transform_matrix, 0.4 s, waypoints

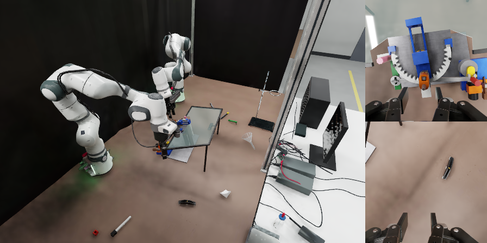R 475 -448 301, 10 -5 -99, 68 -73 11, 38. L 286 -53 260, 25 4 -97, 4 -100 -3, 46. Camera 954 -1103 1122, -39 70 -60, 88 48 0
right matrix: 0.727 0.680 0.099 0.475 0.686 -0.726 -0.052 -0.448 0.036 0.106 -0.994 0.301; gripper: 0.038
left matrix: 0.966 0.041 0.254 0.286 0.032 -0.999 0.039 -0.053 0.255 -0.030 -0.966 0.260; gripper: 0.046

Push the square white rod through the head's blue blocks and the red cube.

left matrix: 0.967 0.038 0.251 0.287 0.029 -0.999 0.039 -0.053 0.253 -0.031 -0.967 0.258; gripper: 0.045
